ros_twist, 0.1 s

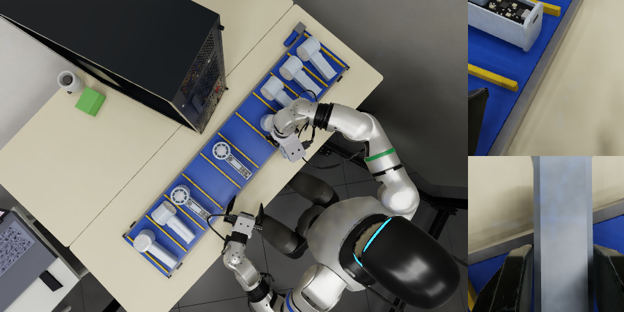R 279 -92 59, -26 6 -96, 28 96 -2, 29. L 227 123 68, 39 -78 -49, -90 -44 -1, 82. Camera 329 79 867, 4 -4 -100, -73 -69 0

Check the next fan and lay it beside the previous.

right_twist: {linear: {x: -0.006, y: 0.003, z: -0.010}, angular: {x: 0.04, y: 0.00, z: 0.10}}
right_gripper: {position: 0.016}
left_twist: {linear: {x: 0.000, y: 0.000, z: 0.000}, angular: {x: 0.00, y: 0.00, z: 0.00}}
left_gripper: {position: 0.082}
